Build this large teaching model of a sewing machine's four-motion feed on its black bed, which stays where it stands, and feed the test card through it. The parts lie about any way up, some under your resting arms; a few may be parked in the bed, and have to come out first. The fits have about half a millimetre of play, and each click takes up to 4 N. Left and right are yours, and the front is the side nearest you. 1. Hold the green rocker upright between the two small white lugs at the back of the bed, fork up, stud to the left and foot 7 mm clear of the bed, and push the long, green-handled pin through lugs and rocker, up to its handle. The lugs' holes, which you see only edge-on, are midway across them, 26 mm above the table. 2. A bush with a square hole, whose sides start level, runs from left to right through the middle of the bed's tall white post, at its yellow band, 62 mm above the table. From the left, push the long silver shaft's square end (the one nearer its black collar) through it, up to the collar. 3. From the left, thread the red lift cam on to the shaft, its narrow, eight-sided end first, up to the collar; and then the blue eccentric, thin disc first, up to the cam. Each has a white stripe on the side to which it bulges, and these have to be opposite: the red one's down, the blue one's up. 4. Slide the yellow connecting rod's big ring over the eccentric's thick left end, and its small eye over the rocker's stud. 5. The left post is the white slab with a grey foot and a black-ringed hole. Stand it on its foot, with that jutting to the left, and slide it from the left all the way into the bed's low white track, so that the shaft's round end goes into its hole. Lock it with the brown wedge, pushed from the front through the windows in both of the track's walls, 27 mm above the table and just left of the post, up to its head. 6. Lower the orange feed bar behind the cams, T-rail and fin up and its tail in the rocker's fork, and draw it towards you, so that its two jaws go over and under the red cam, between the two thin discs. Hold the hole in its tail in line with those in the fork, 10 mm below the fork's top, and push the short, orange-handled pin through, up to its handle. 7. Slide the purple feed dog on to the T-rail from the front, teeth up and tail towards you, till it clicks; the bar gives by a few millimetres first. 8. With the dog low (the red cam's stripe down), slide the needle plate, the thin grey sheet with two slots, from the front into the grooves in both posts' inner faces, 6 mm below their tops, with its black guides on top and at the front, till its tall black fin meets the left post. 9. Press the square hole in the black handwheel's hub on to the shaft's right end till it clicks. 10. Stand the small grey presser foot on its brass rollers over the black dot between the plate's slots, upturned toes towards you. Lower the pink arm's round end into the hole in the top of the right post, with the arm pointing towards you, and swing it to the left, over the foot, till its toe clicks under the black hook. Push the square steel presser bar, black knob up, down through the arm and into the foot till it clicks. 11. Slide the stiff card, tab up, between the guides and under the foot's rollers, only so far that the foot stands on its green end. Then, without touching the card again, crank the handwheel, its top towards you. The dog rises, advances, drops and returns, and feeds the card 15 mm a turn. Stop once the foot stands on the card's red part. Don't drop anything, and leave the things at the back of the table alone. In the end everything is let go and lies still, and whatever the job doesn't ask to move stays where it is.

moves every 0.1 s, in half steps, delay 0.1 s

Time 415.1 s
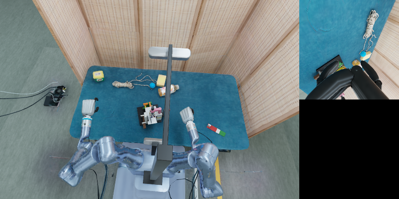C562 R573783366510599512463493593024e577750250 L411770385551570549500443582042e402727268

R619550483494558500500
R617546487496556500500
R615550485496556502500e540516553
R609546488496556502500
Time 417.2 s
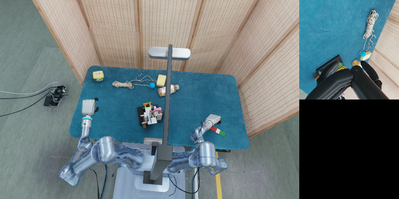C562 R622809360500600500554500584024e592753278 L411770385551570549500443582042e402727268

R494508506e530484524
R498506504
R498510504
R496512504e515490519
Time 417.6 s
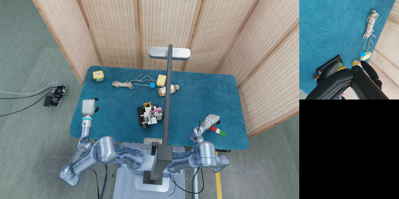C562 R621811361500600500554500584024e595751282 L411770385551570549500443582042e402727268

R494512506e522486522
R500512504
R498510502
R496512502
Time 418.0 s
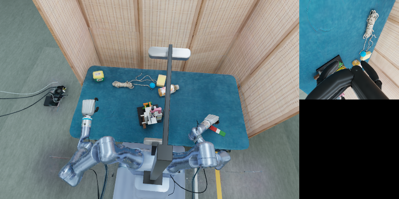C562 R621813362500600500554500584024e597750285 L411770385551570549500443582042e402727268

R496514504e511490519
R496512504e516488523
R502510502
R500514500
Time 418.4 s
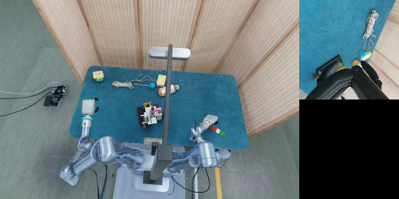C562 R620816363500600501554500584024e598749288 L411770385551570549500443582042e402727268

R498514500
R496510502e509492515
R498510502e511490517
R502506500
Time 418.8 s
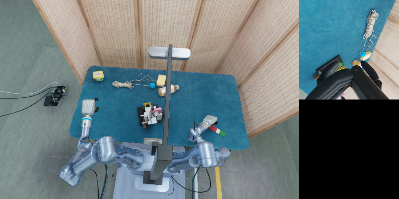C562 R620818363499600501554500584024e599749289 L411770385551570549500443582042e402727268

hold
R500502500500498500473
R500500502500498500473e506494506
R502500500500500500495e505496508
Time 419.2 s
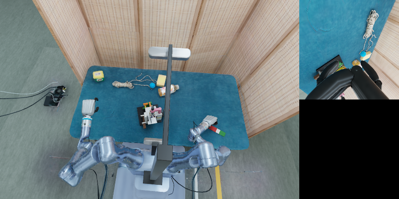C562 R620819363500600500553500584008e599748290 L411770385551570549500443582042e402727268

R500500500500500498495
R500500500500500500495
hold
hold
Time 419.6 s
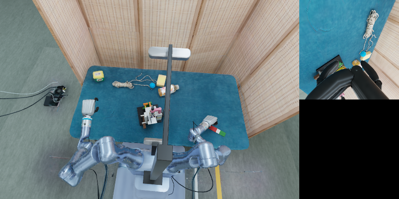C562 R620819363500600500554500584008e600748291 L411770385551570549500443582042e402727268

hold
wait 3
R498476498500498500495
R494450498
R469442482500478498495
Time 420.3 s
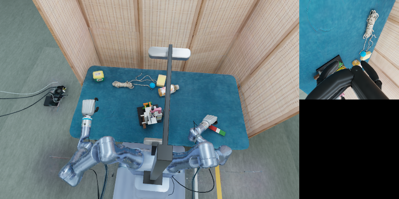C562 R619815363500600500552500585008e602746290 L411770385551570549500443582042e402727268

R437444467500458500495
R418458454500446500495
R412468454500440498495e551444452
R406478453500436498495e548440466
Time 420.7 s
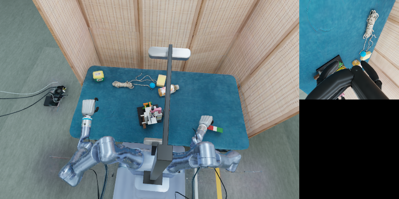C562 R604805357499600501523499597008e610739280 L411770385551570549500443582042e402727268

R406478455500436498495
R404480455500436498495
R404480457500436498495
R402480455500436498495
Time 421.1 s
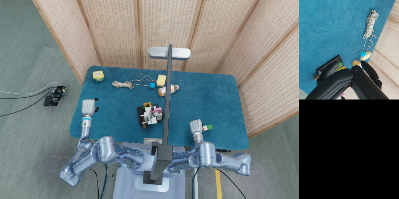C562 R584800348499600501477499597008e618727276 L411770385551570549500443582042e402727268

R402480455500436500495
R401478457500434500495
R401478459500434498495
R401478459502434498495
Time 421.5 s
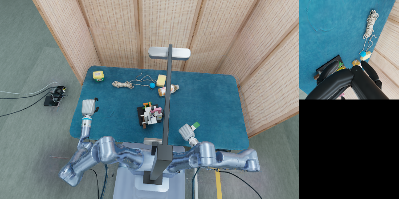C562 R564796339499600500436499577008e623716280 L411770385551570549500443582042e402727268

R401478457502434500495
R401480457500434500495
R401480457500436500495
R405480459502438500495
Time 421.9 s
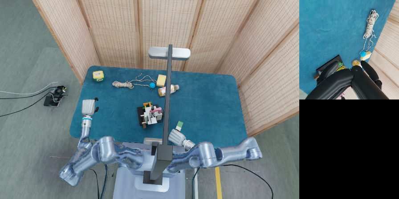C562 R540791329499600500406499534008e623709295 L411770385551570549500443582042e402727268

R407482463502438500495
R418486470502446498495
R426488476502452500495
R441500486500464500495
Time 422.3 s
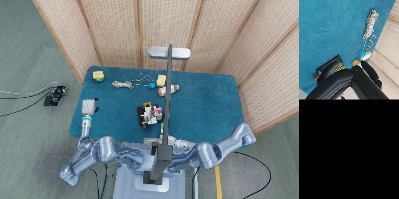C562 R525789323499600499400499499008e619707310 L411770385551570549500443582042e402727268

R454508501504472500495
R475512510500486500495
R489512515502494500495
R497508510
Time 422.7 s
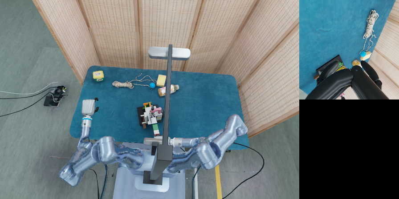C562 R517790322499600499401499484008e613707320 L411770385551570549500443582042e402727268

R496502504
hold
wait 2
R497498508
R495498512
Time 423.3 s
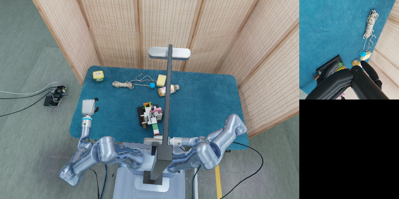C562 R517791323499600499401499483008e612707321 L411770385551570549500443582042e402727268

R495498510502500500495
R497500510
R497500512
R499500510
